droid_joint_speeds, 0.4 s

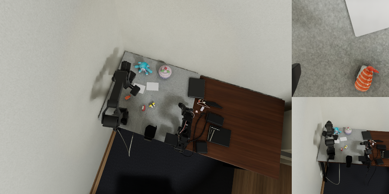R joints 8 69 47 -60 1 28, 206 29 96, 14 1 -99, -32 -94 -6, 86. Camera -168 -199 1183, 30 8 -95, 28 -96 1

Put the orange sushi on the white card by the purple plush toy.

[0.04, -0.03, -0.17, -0.15, -0.01, 0.19, 0.00]
